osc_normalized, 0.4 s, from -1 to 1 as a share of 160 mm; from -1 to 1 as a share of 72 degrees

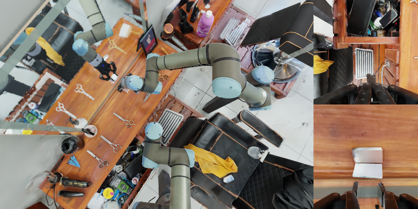R 690 13 75, 48 0 -88, 0 100 0, 36. L 323 161 136, 0 1 -100, 100 1 0, 1. Camera 295 181 1221, 11 -15 -98, -82 -57 0

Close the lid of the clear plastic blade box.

[0.067, 0.003, -0.158, 0.000, 0.068, -0.001, 1.00, 0.000, 0.000, 0.000, 0.000, 0.000, 0.000, 1.00]
